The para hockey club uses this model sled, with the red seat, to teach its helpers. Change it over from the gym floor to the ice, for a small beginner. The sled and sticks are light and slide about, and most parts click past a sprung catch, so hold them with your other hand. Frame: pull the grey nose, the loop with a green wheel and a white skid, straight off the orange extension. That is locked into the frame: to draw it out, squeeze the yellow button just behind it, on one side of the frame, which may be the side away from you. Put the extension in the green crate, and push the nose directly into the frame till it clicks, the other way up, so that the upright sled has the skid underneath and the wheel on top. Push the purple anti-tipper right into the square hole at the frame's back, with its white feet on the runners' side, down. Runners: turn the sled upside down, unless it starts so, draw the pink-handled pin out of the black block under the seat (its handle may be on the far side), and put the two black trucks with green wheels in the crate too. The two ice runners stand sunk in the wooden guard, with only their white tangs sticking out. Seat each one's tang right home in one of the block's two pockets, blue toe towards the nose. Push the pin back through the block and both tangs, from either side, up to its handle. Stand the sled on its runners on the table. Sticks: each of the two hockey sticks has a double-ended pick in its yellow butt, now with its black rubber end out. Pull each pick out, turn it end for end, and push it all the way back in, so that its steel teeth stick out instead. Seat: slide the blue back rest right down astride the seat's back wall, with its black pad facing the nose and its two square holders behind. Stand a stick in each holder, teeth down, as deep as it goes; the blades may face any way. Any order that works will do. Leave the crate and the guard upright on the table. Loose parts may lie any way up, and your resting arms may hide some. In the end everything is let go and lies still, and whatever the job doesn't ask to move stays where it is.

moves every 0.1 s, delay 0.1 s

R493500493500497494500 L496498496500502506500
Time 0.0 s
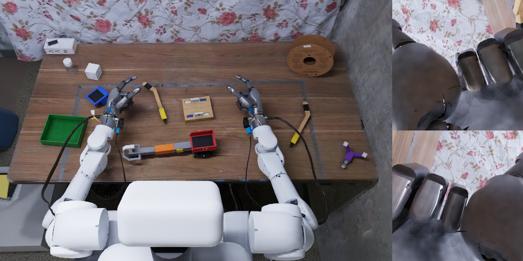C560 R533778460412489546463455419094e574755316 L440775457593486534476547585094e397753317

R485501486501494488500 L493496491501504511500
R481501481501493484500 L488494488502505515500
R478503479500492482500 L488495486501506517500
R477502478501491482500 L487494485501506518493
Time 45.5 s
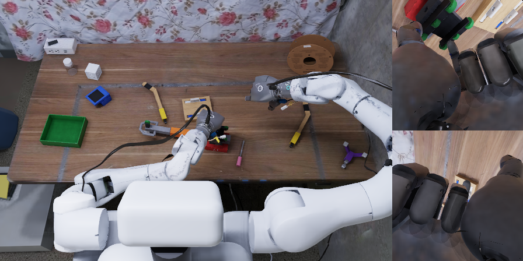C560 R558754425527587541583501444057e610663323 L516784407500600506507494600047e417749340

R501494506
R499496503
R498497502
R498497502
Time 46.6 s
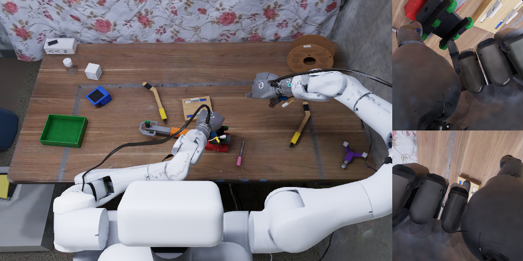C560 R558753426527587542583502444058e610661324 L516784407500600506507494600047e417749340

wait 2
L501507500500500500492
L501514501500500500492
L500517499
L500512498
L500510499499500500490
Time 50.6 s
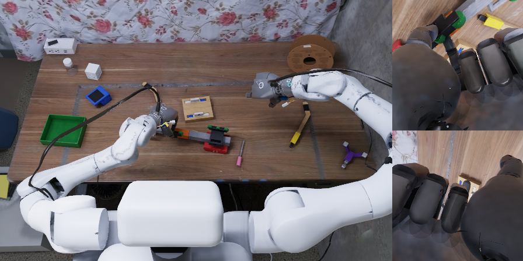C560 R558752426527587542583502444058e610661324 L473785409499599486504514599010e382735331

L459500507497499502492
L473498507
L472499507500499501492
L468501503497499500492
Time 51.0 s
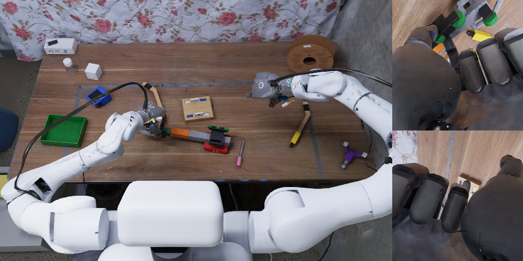C560 R558752426527587542583502444058e610661324 L462786410498598482504518598010e375729327

L458501506497498502492
L472498507
L473499505499499501492
L469502502496500500492
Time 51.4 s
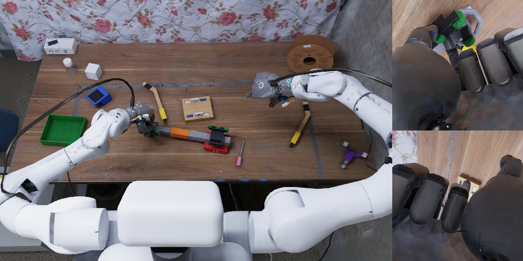C560 R558752426527587542583502444058e610661324 L450787410498598478503522597010e370723324

L458502506497499502492
L471499507
L472499505498499502492
L469501503496499501492
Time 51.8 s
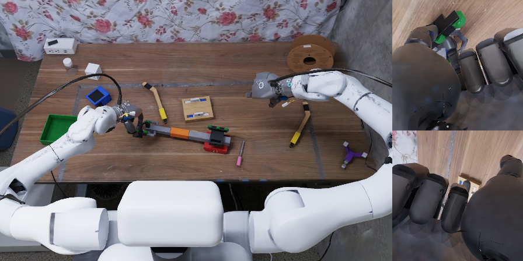C560 R558752426527587542583502444058e610661324 L439788411497596473503527596010e366717320

L459501506497498501492e494491490
L473500505e497498492
L473501503498499501492
L468501502496500501492
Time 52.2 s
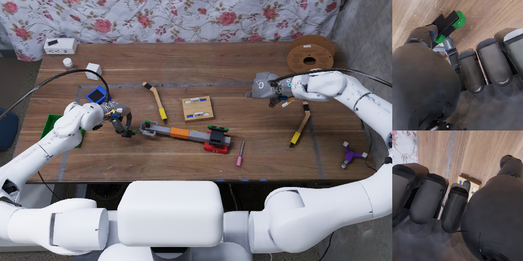C560 R558752426527587542583502444058e610661324 L427789412497595469502531595010e364714318

L459501505496498502492
L473499505e499501496
L473498505499499501492e501504496
L470500503497500500492
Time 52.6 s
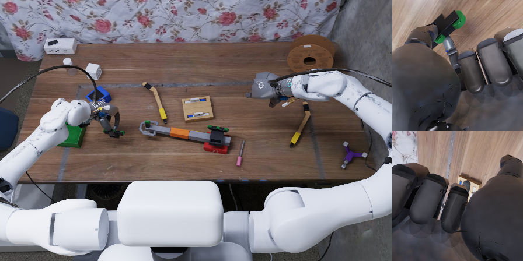C560 R558752426527587542583502444058e610661324 L415790413496594465500535594010e363713317

L461502505496498501492
L474499505
L474498505498499501492
L469500503497500500492e503507503
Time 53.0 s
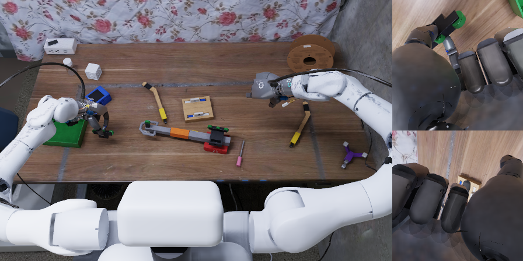C560 R558752426527587542583502444058e610661324 L404791413495592460499540592010e363713317

L461500505497499501492e505510504
L476499505
L476499505498499500492
L470499505497499500492
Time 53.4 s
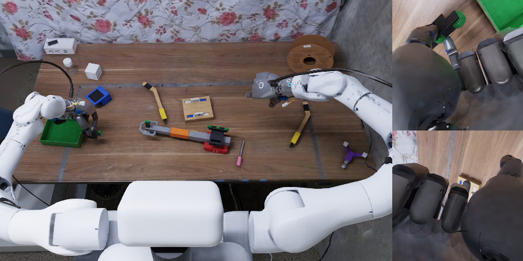C560 R558752426527587542583502444058e610661324 L392792414495590456499544590010e365715319

L462500506496498501492
L476498505
L477498506499499500492
L470500505498500500492e508504517
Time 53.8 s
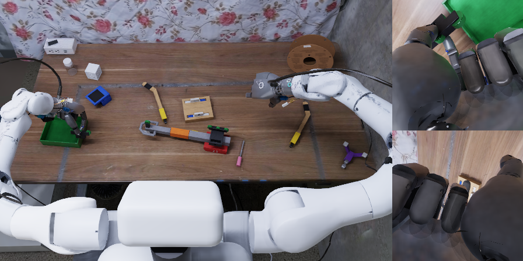C560 R558752426527587542583502444058e610661324 L380793415495588452497548588010e366715324

L462501505496499501492e510502523
L479497506
L484502507
L484510504499500500492
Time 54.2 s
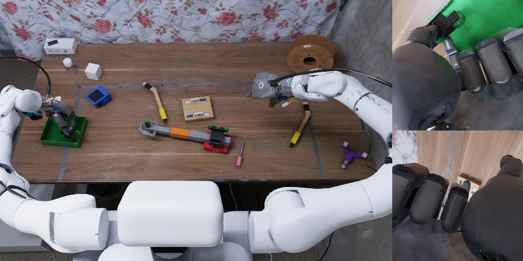C560 R558752426527587542583502444058e610661324 L370794416494586449497551586010e369716331

L484512502
L491505504499499499492
L496505504
L498507504
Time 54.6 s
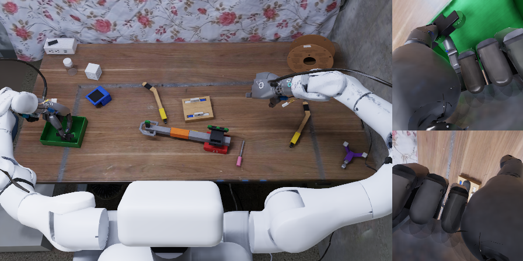C560 R558752426527587542583502444058e610661324 L365799416495584447496553585010e372716336

L499508502
L499506502
L499505502
L500505502
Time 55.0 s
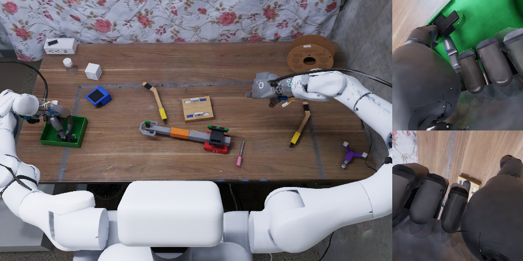C560 R558752426527587542583502444058e610661324 L364803416495584447496553585010e374716338

L500505502
L499504502
L499501502500500500517
L500498502501500500517
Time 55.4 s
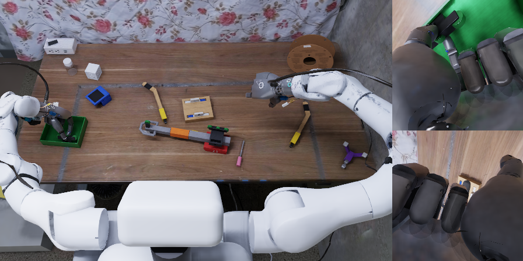C560 R558752426527587542583502444058e610661324 L364805416495584446496554584012e375717339

L500497503501500501510
L499498502
L499498501
L498498500
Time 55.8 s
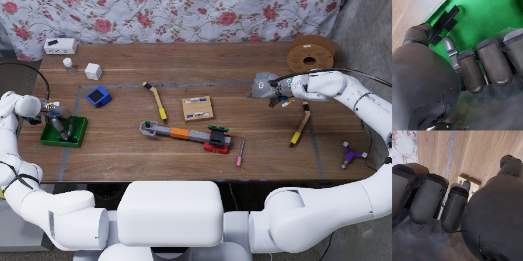C560 R558752426527587542583502444058e610661324 L365805417495585447496553585022e375717339

hold
hold
hold
hold
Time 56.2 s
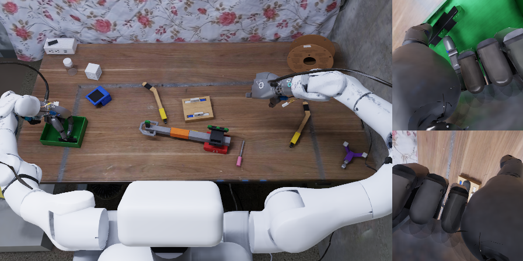C560 R558752426527587542583502444058e610661324 L364804417495585447495553585022e374717338

L502483500
L504467500
L515462502504501500500
L528466501506501500500
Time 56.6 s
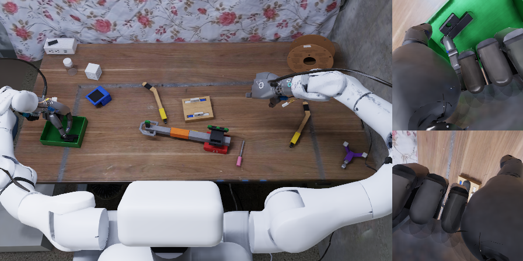C560 R558752426527587542583502444058e610661324 L367794417496586449495551586022e370715333

L535481497505502500500
L536492496505503500500
L537496497505502499500
L523497497503501500500
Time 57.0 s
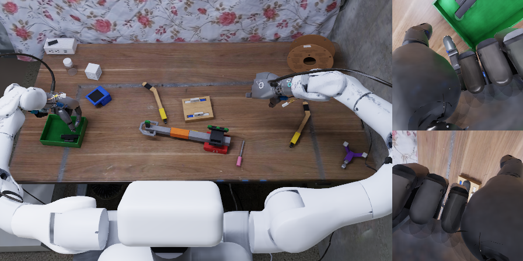C560 R558752426527587542583502444058e610661324 L382787418496590456497544590022e366715323

L523497498503501500500
L530495500505501499500
L538494500506502499500e500511487
L524497498503502500500e503513492
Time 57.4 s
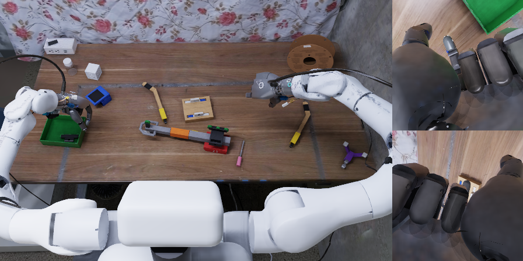C560 R558752426527587542583502444058e610661324 L392785418495592461498538592022e365715318

L527497499503501498500
L531495501505500499500
L539495500506502499500
L526498498503502499500
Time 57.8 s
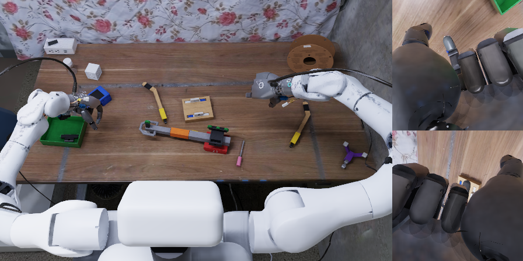C560 R558752426527587542583502444058e610661324 L404784418496594467499533594022e365719316

L526498499503501499500
L532497501504500499500
L541496499505502498500e507516499
L527498499503501499500
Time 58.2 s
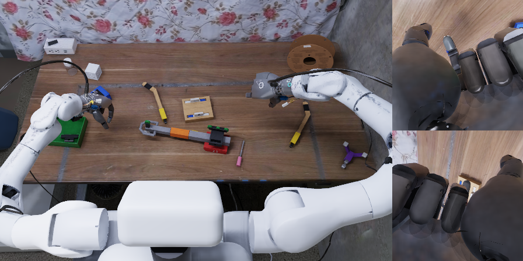C560 R558752426527587542583502444058e610661324 L415782418496596472500528596022e367722315

L527499499503501499500
L532498501504501499500
L542498499504502498500
L527498500503501499500
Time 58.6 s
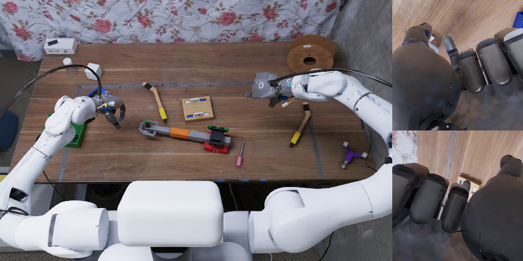C560 R558752426527587542583502444058e610661324 L426782418497597477501523597022e369727316

L528498499502501499507
L532499501503500500507
L542498500504502498500
L529499499502502498500
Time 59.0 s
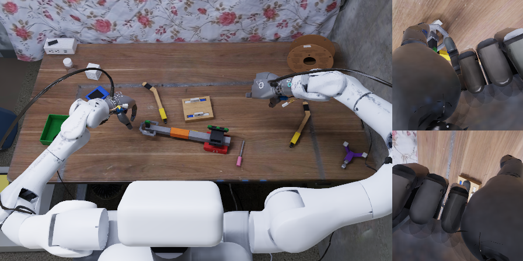C560 R558752426527587542583502444058e610661324 L438782418497598481501519598028e373732318

L528499499502501499500
L532499502503500500500
L543500499503502498500
L529500499502502499500
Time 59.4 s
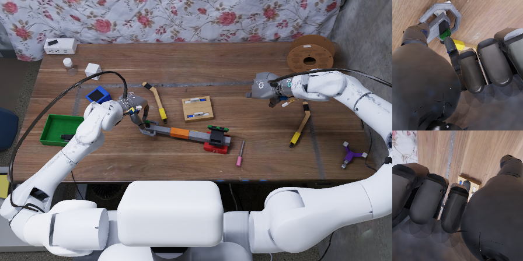C560 R558752426527587542583502444058e610661324 L449782419497599485502515599028e378737321

L528500498502501499508
L533499501503500499508
L543500498503502498500
L529500498
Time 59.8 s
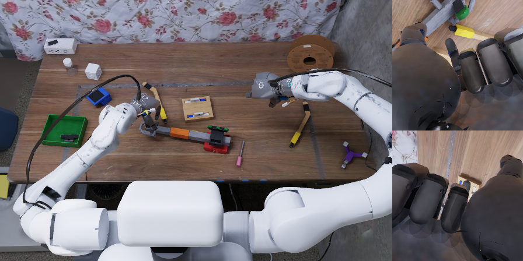C560 R558752426527587542583502444058e610661324 L461782419498599489502511599035e384741324

L528500498501502499500
L532499502503500500500
L542500500503501499500
L529501497
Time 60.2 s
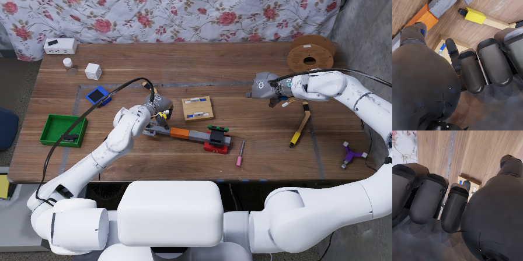C560 R558752426527587542583502444058e610661324 L473782419498600493503507600035e391745327

L528501498501502499507
L532500502503500500507
L541501499503501499500
L528501497
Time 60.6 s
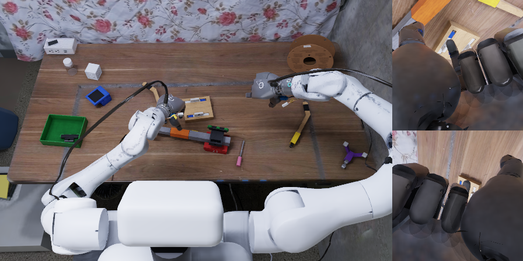C560 R558752426527587542583502444058e610661324 L485782419499600496503504600040e399749330

L527501499502501499500
L532500503503500500500
L541501498502502499500
L527500498
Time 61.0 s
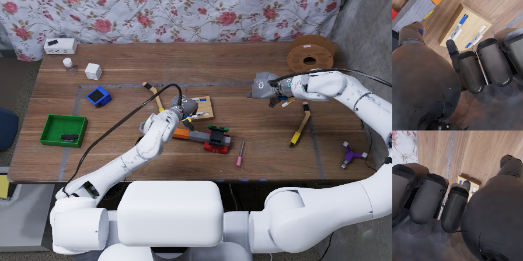C560 R558752426527587542583502444058e610661324 L496783419499600499504501600040e408751333

L526500500502501499507
L530500502503500500507
L534501499503501500500
L528501499
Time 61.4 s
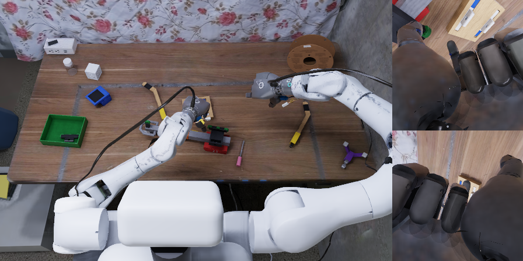C560 R558752426527587542583502444058e610661324 L507783420500600502505498600046e416752334

L515500499
L512499500501501499500
L513499502
L514499501502500500500
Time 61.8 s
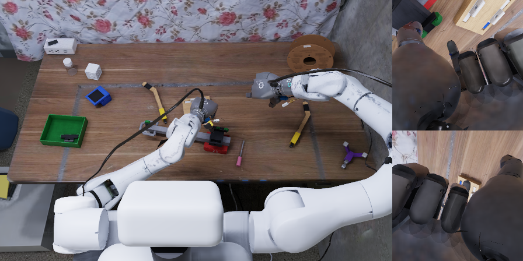C560 R558752426527587542583502444058e610661324 L513784419500600503505497600046e421753335

L512499501
L511500499
L509499501
L509498501501501500500
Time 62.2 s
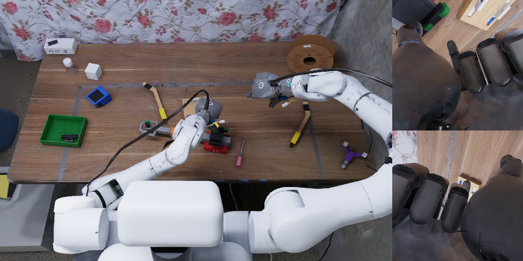C560 R558752426527587542583502444058e610661324 L516784419500600504505496600046e424753335

L509498501
L508499501
L505498501
L502498501
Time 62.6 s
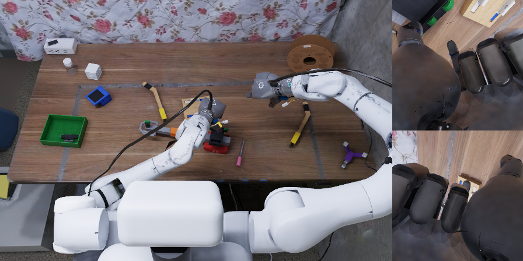C560 R558752426527587542583502444058e610661324 L519784419500600505506495600046e426753336

L501498501
L501498501
L501498501
hold
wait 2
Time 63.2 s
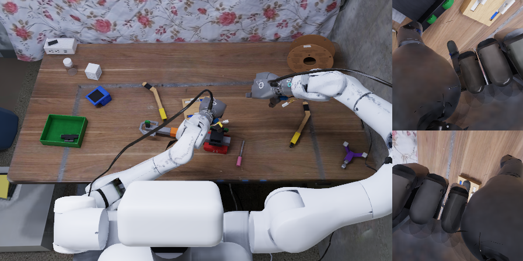C560 R558752426527587542583502444058e610661324 L519783420500600505506495600046e426753336

hold
L500509500501501500490
L501516499501502500490
L499521496
L498514497500501500500
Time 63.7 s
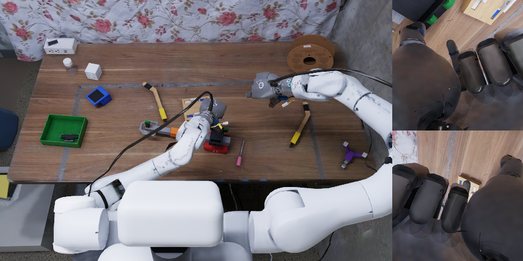C560 R558752426527587542583502444058e610661324 L519787420501600507507493599039e426753335

L499511498500502500487
L499511497500502500487
L498511498
L499511498
